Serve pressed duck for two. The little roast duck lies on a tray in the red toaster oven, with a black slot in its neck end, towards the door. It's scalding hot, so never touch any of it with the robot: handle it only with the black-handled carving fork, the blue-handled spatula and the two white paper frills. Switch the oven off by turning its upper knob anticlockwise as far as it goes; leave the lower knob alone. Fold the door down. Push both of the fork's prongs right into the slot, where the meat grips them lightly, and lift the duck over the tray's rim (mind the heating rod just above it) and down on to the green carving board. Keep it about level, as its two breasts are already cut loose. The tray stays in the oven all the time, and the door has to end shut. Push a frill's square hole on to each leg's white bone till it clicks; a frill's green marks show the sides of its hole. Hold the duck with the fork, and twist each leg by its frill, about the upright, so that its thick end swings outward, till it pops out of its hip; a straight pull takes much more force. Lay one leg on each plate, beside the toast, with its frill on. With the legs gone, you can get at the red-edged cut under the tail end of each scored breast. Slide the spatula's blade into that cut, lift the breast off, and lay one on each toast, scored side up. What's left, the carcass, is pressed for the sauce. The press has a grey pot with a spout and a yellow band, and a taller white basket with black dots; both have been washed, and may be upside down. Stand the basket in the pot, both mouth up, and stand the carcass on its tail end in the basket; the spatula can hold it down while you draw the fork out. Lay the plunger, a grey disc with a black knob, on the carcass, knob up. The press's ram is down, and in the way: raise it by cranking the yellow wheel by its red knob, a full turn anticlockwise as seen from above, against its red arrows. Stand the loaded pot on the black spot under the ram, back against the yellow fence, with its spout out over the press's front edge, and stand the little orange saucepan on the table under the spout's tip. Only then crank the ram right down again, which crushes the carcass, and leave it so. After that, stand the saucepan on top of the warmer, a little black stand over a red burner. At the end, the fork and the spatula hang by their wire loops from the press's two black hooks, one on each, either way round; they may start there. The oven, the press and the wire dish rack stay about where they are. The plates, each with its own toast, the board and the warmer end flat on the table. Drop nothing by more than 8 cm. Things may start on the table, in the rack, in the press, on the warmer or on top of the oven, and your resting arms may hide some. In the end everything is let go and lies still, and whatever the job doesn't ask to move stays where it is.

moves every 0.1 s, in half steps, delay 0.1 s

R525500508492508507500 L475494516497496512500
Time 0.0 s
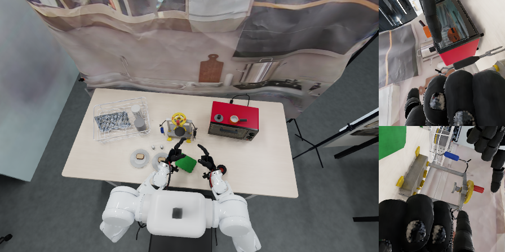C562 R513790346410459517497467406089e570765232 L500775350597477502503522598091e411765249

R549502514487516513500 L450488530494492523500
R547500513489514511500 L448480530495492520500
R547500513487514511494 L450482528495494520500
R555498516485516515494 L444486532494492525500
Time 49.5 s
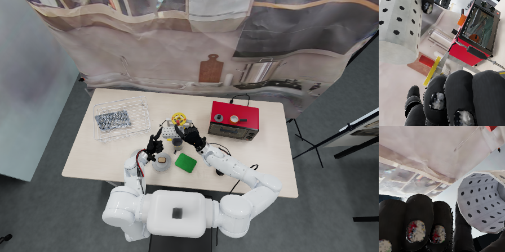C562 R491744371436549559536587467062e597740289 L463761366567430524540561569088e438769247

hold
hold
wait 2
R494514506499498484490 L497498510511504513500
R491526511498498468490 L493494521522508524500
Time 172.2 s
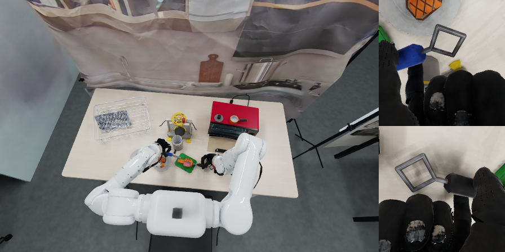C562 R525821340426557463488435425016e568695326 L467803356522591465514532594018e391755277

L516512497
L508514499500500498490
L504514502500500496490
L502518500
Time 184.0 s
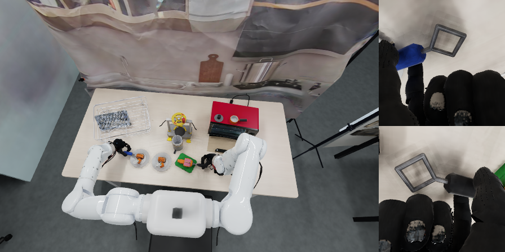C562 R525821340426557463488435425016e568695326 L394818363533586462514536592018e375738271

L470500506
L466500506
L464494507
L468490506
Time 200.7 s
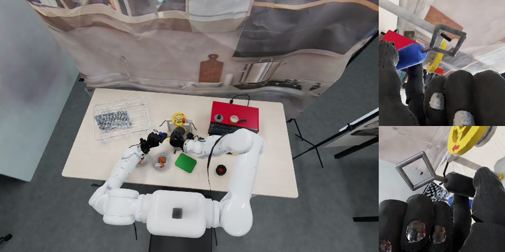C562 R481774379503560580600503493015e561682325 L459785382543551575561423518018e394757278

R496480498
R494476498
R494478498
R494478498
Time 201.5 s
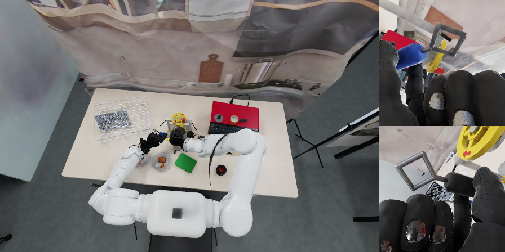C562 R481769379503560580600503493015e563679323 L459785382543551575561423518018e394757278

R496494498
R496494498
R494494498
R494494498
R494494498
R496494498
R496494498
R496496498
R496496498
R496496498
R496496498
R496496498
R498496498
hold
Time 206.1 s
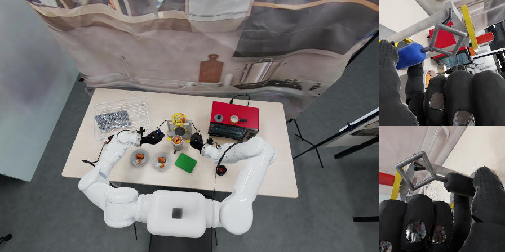C562 R515793384520560577596506471015e578697321 L453790389530543585595498468018e385742294

hold
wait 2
R495502508500502500490 L507500510500498502490
R487504517 L511500519500494506490
R483506519 L514500523502496504490
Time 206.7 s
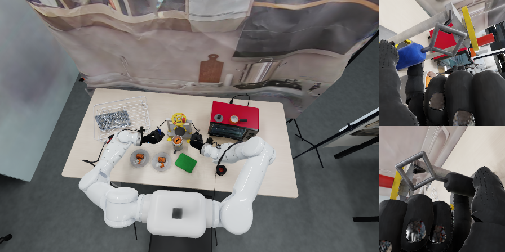C562 R515793385521560577595506470015e577698322 L453790390528544585595499469018e386743295

R487506519 L517500519
R489508517 L513508517
R491512515 L511512513
R493514511 L507514510
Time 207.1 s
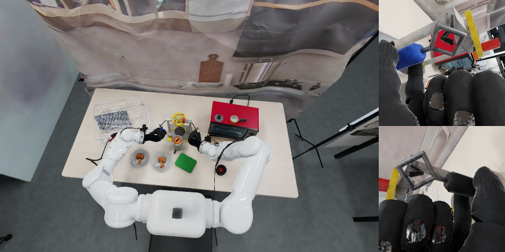C562 R512794389521560577595506470015e575700323 L456791394527543586595500470018e388744297

R496516506 L504514506
R496510500500502500514 L500508504500500500514
R498504498
R498500498500500500514 L498500500500500500512
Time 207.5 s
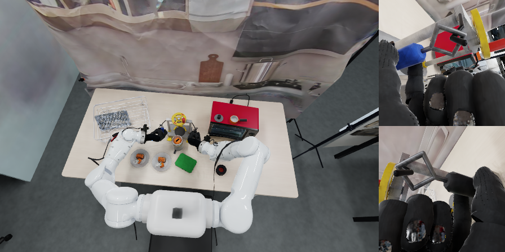C562 R512796390521560577595506469019e574702324 L457793395527543586595500470021e390745299

R498500496498500500506
R498500496498500500517 L500500498500500500516
R496500496500498500516 L500498498500500500516
R494482474500498500507 L493486480500500500507
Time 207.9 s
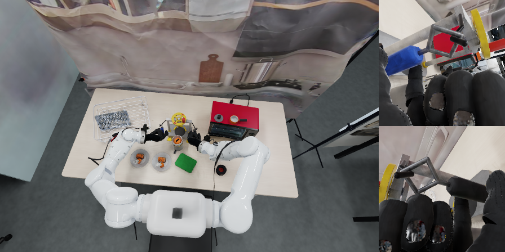C562 R512796390522560577595505469038e574701323 L457793395527543586595500470037e390744298

R491464455 L485476461
R500458442496502502500 L479470453
R511458437492502503500 L478468451
R516464447492502501500 L481472459
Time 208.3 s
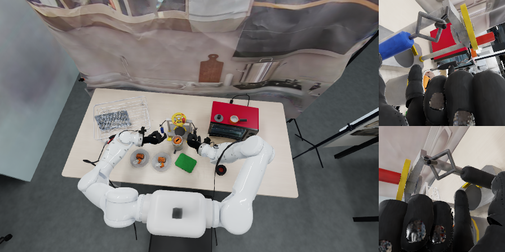C562 R512789382522561576595506468042e577695321 L454788387527543586595500470040e384742293

R534466465488506503500e549468462 L490486479
R552466476482510505500e562468449 L498496494
R559462482482510507500
R554462500482508507500
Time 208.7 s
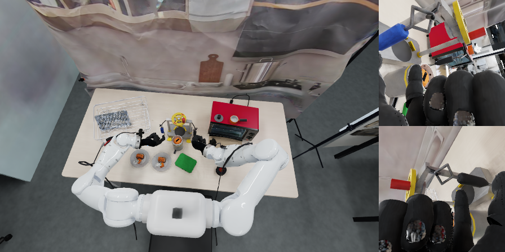C562 R521783376524569569593504463042e587688313 L452786383527543586595500470040e380739289

R555466518482510507500
R556464532484510507500
R557468544486510505495
R554468554488508503495
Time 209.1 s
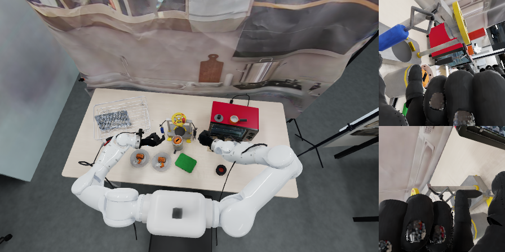C562 R531777379524579556590504456042e595682305 L452786384527543586595500470040e380739289

R548470557490508503500
R531480538496506502500
R527482538496504502500
R532484548490504503500
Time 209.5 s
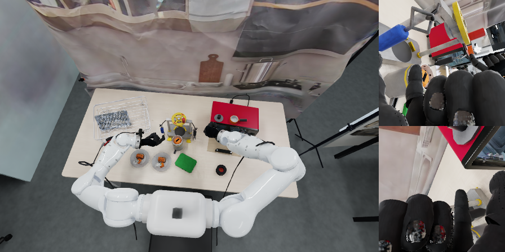C562 R539772388525582551588503452039e596681302 L452786384527543586595500470040e380739289

R540478559492506501500
R527486540496504500500e500510504
R518490533496504500500e500512504
R516494531496504502500
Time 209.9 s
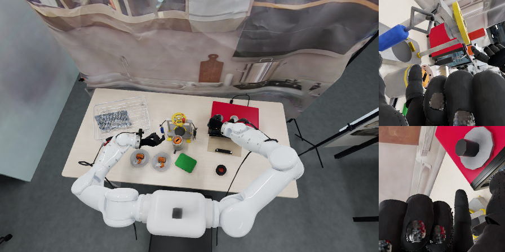C562 R545769397525586544586501449039e595681304 L452786384527543586595500470040e380739289

R516492533498504502500
R514496523
R509496519496500500500
R507496516
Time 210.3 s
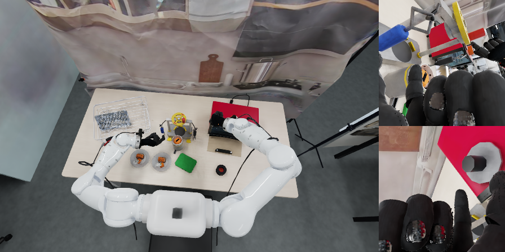C562 R548768402525587542585501448039e594683305 L452786384527543586595500470040e380739289

R507496516
R507498512498502500500
R507500512
R507498514
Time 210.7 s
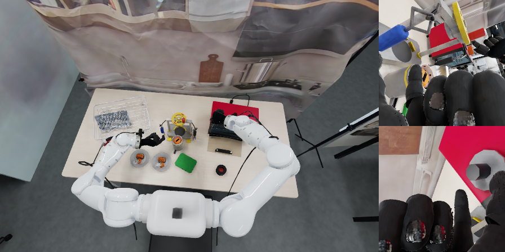C562 R550767405525588540585500447039e593683306 L452786384527543586595500470040e380739289

R505500508
hold
hold
hold
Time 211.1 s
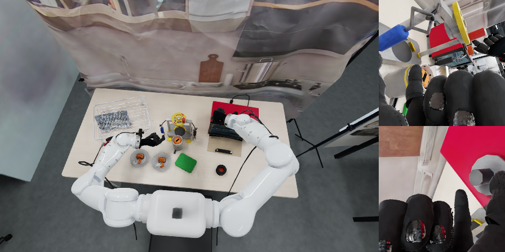C562 R551766407525588540585500447039e593683307 L452786384527543586595500470040e380739289

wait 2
R502516506
R505530512
R509532511
R509524509
R504512506498502500462
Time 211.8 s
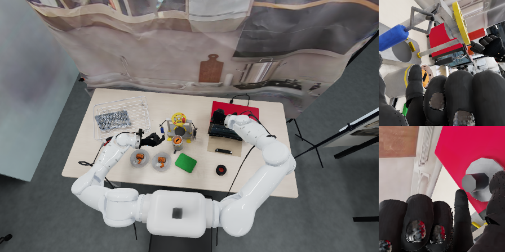C562 R552771408525588540585500447039e591686309 L452786384527543586595500470040e380739289

R500504504498502500462
R500498502500500500486
R502498502502500500486
R502500500502500500486
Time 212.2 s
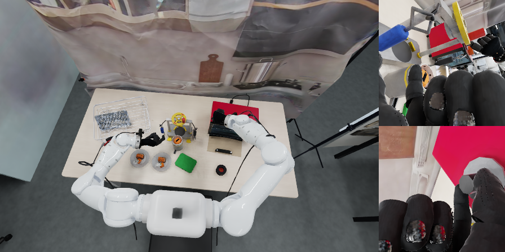C562 R552772409525588539585499447017e591687310 L452786384527543586595500470040e380739289

R502482500
R502466500
R500454500
R498454498
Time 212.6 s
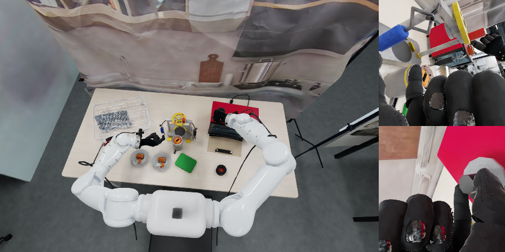C562 R552768409526588540585499447017e592685309 L452786384527543586595500470040e380739289

R496472498
R496490498
hold
hold
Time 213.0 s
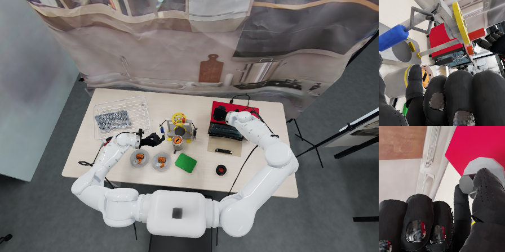C562 R552764409525588540585500447017e592682307 L452786384527543586595500470040e380739289

hold
R480494475500494500490
R463488455500488500490
R452484445500484500490
R469490466500490500490
R467492466500490500490
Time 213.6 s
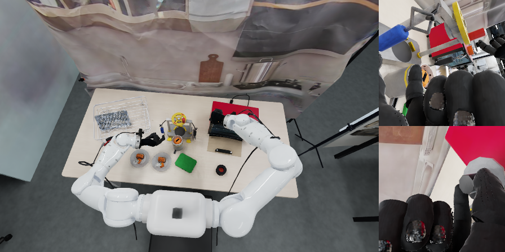C562 R546762402523588541588499453017e594680304 L452786384527543586595500470040e380739289

R459492455500486500490
R446490446500484500490
R467492466500490500490
R464496469500488500490
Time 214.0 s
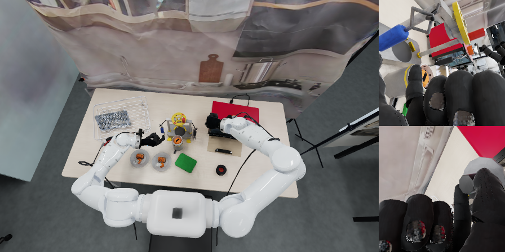C562 R537760393519588543592499461017e595677302 L452786384527543586595500470040e380739289

R453498459500484500490
R440500450500480500490e506502496
R462500469500488500490e506506498
R460504473498488500490
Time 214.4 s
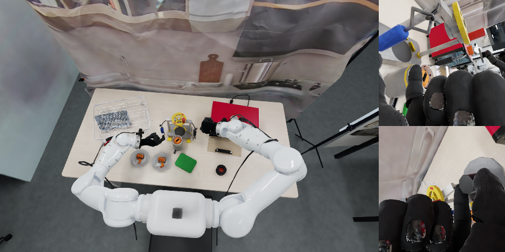C562 R529759386515588545596499471017e595676301 L452786384527543586595500470040e380739289

R447508466500482500490
R433510457500478500490
R458508471498486500490
R456512479500486500490
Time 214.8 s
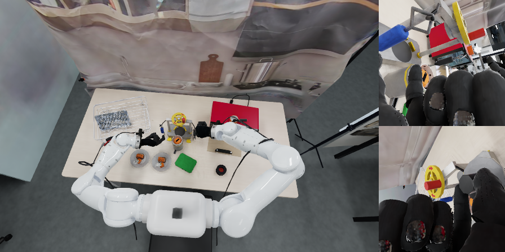C562 R519761380510588546598499481017e594677303 L452786384527543586595500470040e380739289

R444520478500482500490
R434524471500478500490
R459514483500486500490e489514519
R459520491500486500490e484520523
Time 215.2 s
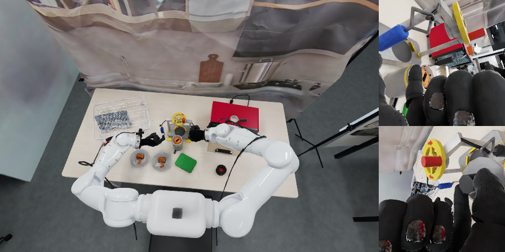C562 R509764375505588547600498493017e589678308 L452786384527543586595500470040e380739289

R447530494500482500490
R437538491500478498490
R462522497500486500490
R464526505500488500490
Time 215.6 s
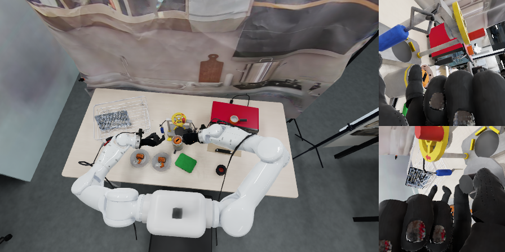C562 R499770373499588547600498506017e583681314 L452786384527543586595500470040e380739289

R455536511500484500490
R442546506500480500490
R467528508502490500490
R473530510500492500490
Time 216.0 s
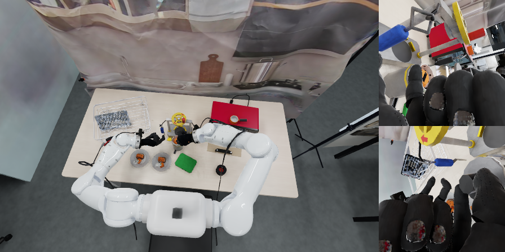C562 R490776373494588547599498517017e576686320 L452786384527543586595500470040e380739289

R471534514500490500490
R469536512500488500490
R475528512502492500490
R483522511502494500490e485530511
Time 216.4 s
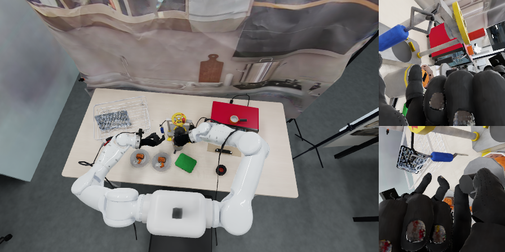C562 R484783375491588546597498524017e570691324 L452786384527543586595500470040e380739289

R490520507e492526507
R496518506
R498518502
R498516502
